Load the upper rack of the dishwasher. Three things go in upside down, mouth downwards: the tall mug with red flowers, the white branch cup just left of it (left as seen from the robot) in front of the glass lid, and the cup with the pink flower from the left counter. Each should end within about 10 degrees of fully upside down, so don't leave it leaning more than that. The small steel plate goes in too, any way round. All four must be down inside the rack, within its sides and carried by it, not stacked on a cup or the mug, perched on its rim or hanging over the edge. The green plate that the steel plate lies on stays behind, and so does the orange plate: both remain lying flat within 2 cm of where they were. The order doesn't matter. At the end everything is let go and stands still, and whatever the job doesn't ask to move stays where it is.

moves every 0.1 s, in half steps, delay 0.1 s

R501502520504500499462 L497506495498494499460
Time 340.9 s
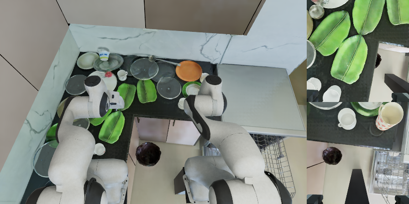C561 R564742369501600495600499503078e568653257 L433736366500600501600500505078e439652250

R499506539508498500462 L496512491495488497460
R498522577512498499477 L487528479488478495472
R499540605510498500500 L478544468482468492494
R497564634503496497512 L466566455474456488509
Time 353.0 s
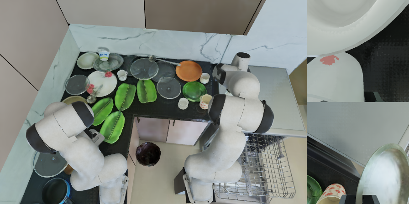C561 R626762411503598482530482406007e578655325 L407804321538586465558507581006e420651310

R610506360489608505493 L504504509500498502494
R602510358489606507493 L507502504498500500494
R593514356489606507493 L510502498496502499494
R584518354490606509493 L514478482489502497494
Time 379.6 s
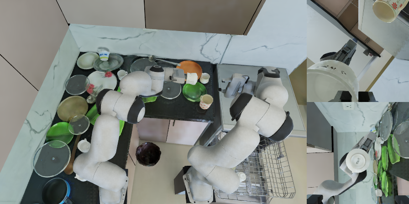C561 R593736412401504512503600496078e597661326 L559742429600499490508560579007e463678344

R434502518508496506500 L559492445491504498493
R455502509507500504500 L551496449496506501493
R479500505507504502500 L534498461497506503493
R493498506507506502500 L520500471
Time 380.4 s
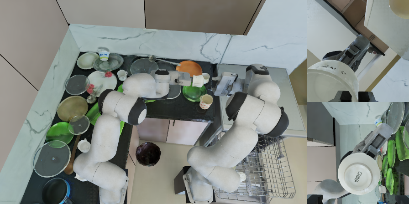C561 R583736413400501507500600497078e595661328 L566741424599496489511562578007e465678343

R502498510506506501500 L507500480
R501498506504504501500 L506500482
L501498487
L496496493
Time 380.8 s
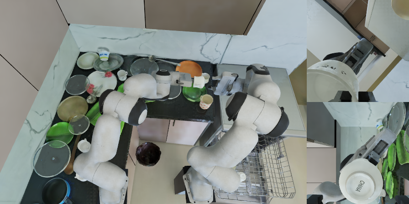C561 R583736414400500509500600500078e595661327 L568742422599497488512563577007e466678342

L493494496
L493496498
L496498499
hold
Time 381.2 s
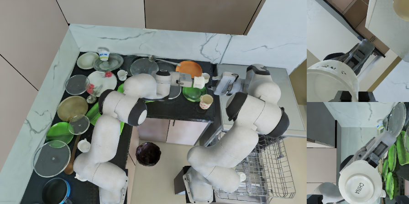C561 R583736414400500510500600500078e595661327 L567741422599498488511563577007e465677342

hold
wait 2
R491502504500502500500
R480502509502504500500
R463504509
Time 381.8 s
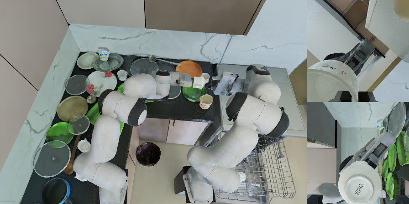C561 R582736415401500511500600500078e594661327 L567741422599498488511563577007e465677341

R448504506
R445502501
R447500500
R452500499500498498500
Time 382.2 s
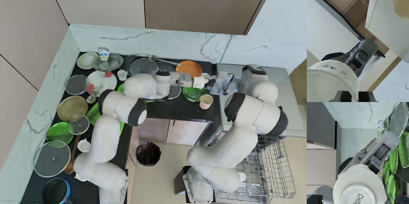C561 R575736416401500511500600500078e592660327 L567741422599498488511563577007e465677341

R457498500
R463500499
R466500496500498500500
R476500495
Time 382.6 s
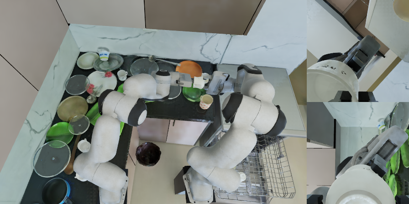C561 R570736415401500510500600500078e590659326 L567741422599498488511563577007e465677341

R487500497
R494500499
hold
R497500503500500498460
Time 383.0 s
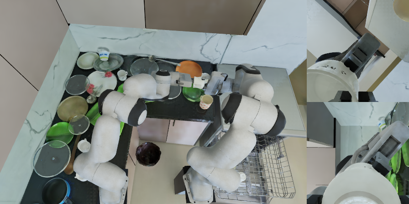C561 R568736415400500510500600500078e589658326 L567741422599498488511563577007e465677341

R499500502500500498460
R498498500500498500460
R498498500500498500460
R498498500500498500460
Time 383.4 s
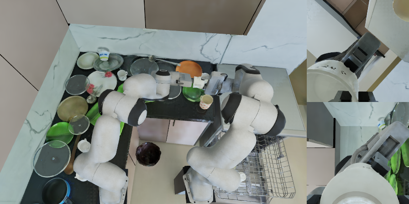C561 R568736415401500510500600500075e589658326 L567741422599498488511563577007e465677341

hold
hold
hold
hold
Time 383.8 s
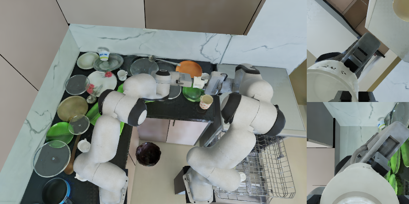C561 R568736415401500510500600500075e589658326 L567741422599498488511563577008e466677341

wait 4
R498498499 L502500500500500500527
R497498497 L501502498500500500527
R510498489498494500490 L497500497500500500523
R527498485496494501490 L489498498
R573506480493496498490 L475494500502502500500
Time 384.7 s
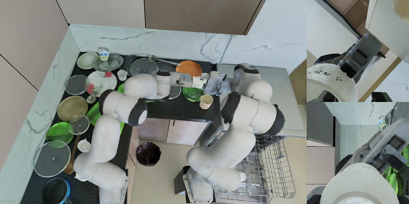C561 R566736415400500508500600500075e589658326 L568742421599498487511563576034e466677342

R612512479488500495490 L463492501
R663532475478512485490 L445494503
R698548475468524479490 L431494502502502500500
R716566466458536469490 L426500499503500503500
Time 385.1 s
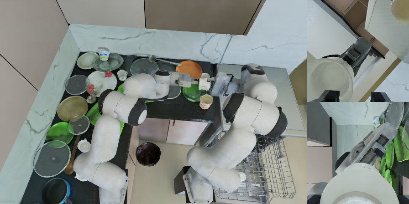C561 R584738411401508511507600493075e592659324 L565742423599499487511563577033e465677342

R719576460450546463490 L425504495504500507500
R711580453449548459490 L436506491506500515500
R701576447448548457490 L445506484509500519500
R695572437448548457490 L458510481510500526500
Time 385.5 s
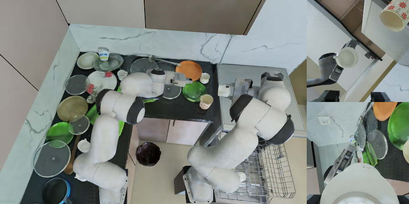C561 R615748404409531529522592468075e597659321 L558746424599505486508562578033e463677342

R693570429448548455490 L471516482514498534500
R687566412448550455490 L490522478516498541500
R681564397448550455490 L508524473518498547500
R666562380450550454490 L522524470520500549500
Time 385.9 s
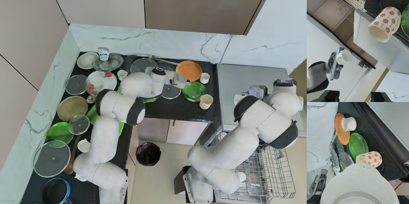C561 R643759393428559537530574441075e599659319 L557752424596524486498556583033e465675340

R657560366452550456490 L529522468520500549500
R637560350452550456490 L532520472520502549500
R622558339455550457490 L533518476520502549500
R605556329455548459490 L534518479519502547500
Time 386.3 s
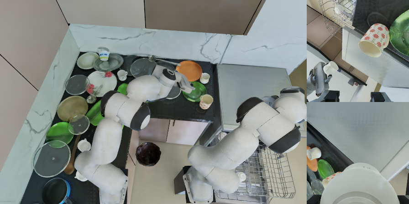C561 R667768373453582534529551419075e600658316 L565757419587548487488545589033e471674335

R593554323458548461490 L537518481519502547500
R586554321460548462490 L538520480519502545500
R583554322460548462490 L541526482519502545500
R580564327464548463490 L543532481519502545500
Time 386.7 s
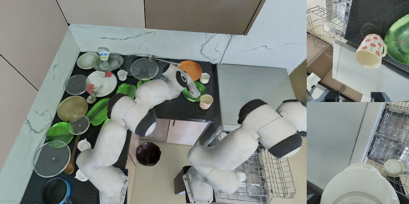C561 R682776349478595524517528405075e601657313 L573761414572568490483531593033e478675331

R577574331466546463490 L543538483517502545500
R569602341467542467490 L544542485517502545500
R564628347468538471490 L544542487517502545500
R550662365471530480490 L541540490519502543500
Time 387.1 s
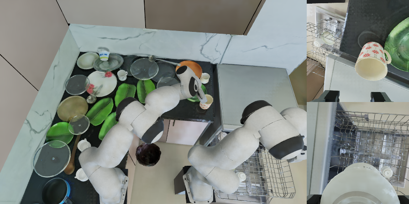C561 R692786326499599512501512401075e606661314 L581766409554584494481519596033e487678326

R541686379474526486490 L539540493518502541500
R527708405480514493490 L532534496517500535500
R523720425485508495490 L527532500514500532500
R519726444489502498490 L520526506511500528500
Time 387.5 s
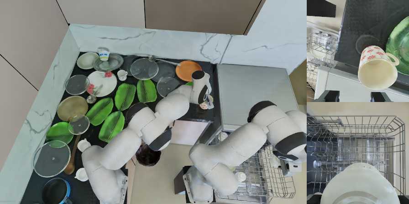C561 R694815312504600501492501400075e622677319 L589773404535594502482504598033e496685322

R518728455494500499490 L514520509510500524500
R515726461496502501490 L510512514507500519500
R516724465 L508508515506498515500
R516712472500504500490 L502504516505498511500
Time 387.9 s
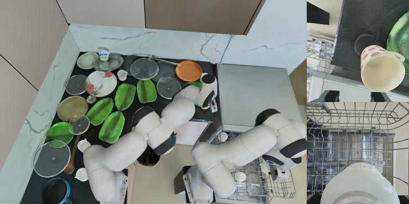C561 R693841308501600499493499400075e635696319 L593775404528596506484498599033e500689320

R515702478 L498500517504498507500
R514688482502504500490 L492498516501496506500
R515680486501506498490 L485498516499496504500
R516656488501504496490 L483496514499494504500
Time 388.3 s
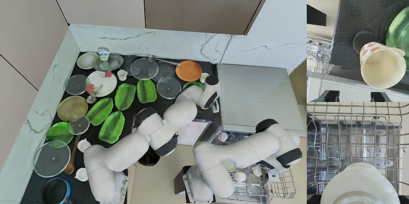C561 R693867307497600499493499400075e643718317 L595776404526596508485496599033e501692320

R516636488501506496490 L481496515497494505500
R516608488502506493490 L480496513497494503500
R515588486502506493490 L484496510
R515568486502508493490 L489498507
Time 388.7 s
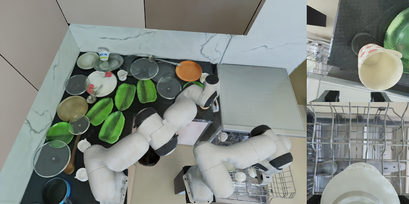C561 R693883308497600499494499400075e644733317 L594776405525597508484496599033e501692320

R514554482501506494490 L494498501
R512540483501506494490
R508528484501506496490
R506522484499506496490
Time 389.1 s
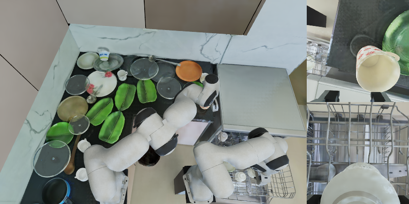C561 R694888308498600500494500400075e643739316 L593776406524597508483496598033e501692321

R504516483499508496490
R502516483499508496490
R502516481499508496490
R500514484499506496490 L501498496
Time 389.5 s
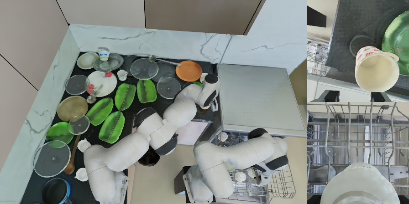C561 R695888307499600500492500400075e643740315 L593776406524597508483496598033e501692321

R501512487 L501498496
R501506496 L501498498
L500496498
R501498506
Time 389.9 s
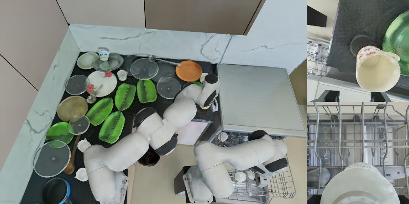C561 R694890305500600500490500400075e644742314 L593776406525597508483497598033e501692321

R501496504
R499496502
hold
R498496499
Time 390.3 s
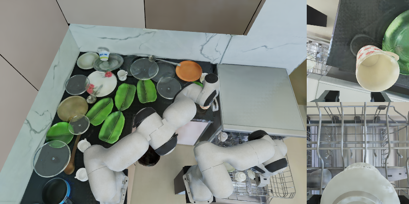C561 R695890306500600500490500400075e644742314 L593775406525597507483497598033e501692321

R498496499
R498496499
R498496499
R498496499
R498496499
R498496499
R498496499
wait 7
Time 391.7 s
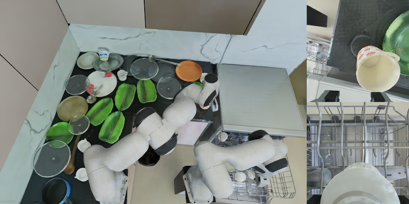C561 R695889306500600500490500400075e644741314 L593775406525597507483497598033e501691321

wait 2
R500508500 L503512503
R500514500 L506522507502500500500
R500516500500500502514 L512552514
R500520500 L517580521
R502520500 L522600523
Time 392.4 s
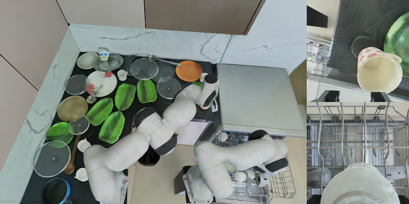C561 R694889306500600500491500400075e644741314 L592778405524597506483498599033e501693321

R502520500 L527608526
R502506500500500500500 L529600526
R502494500 L531586525505500497500
R500466502 L528566522
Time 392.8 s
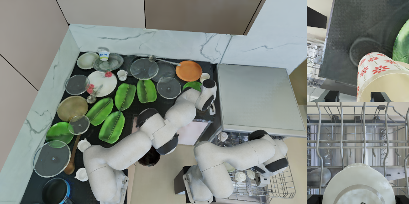C561 R695889305500600499491499400076e644740314 L593793406523597506483498599033e503700324

R500440500 L527550520
R497400503502500501500 L523532519
R491368504503500503500 L523520519
R485334508504500507500 L521512518503500497467
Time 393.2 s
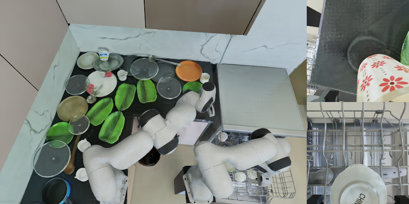C561 R696880306501600499490499401076e644730315 L594797406523597506483498599033e504705325

R478310510504500509500 L519510518503500497467
R471296517505500511500 L516512517503500497482
R464290523505500511500 L516514515503500497494
R461290526503500512500 L513514513502500500494
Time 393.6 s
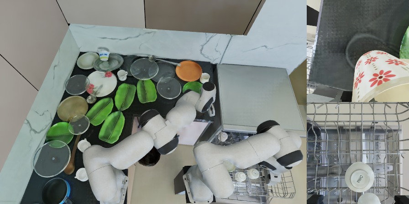C561 R697853307500600500491500400076e640707317 L595797407524597507483497599005e504706325

R459292528501500512500 L511514510502500500494
R456296531501500514500 L507502504
R457300533501498514500 L504490501499500502494
R448306548506494517500 L497462497496498501494
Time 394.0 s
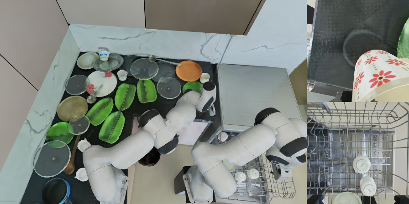C561 R694823311496600499492499400076e627683320 L596797408525597507483497599005e504707326

R442312559511490520500 L495436495494498501494
R432324584522484523500 L481394496487490497494
R426334602531480525500 L469354499482484494494
R417354627540476529500 L457334500470474487494
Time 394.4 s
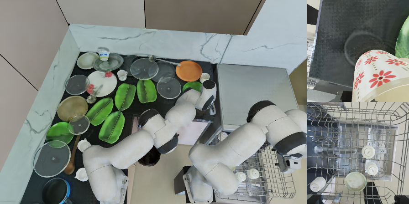C561 R687797323486599506499506400076e611665316 L595791409526597504481501598005e502703326

R415370642544470530500 L445330495462466480494
R411390659551464533500 L440350492448454473494
R411406669555462534500 L438374488439446469494
R415416675557460533500 L436392489432440465494
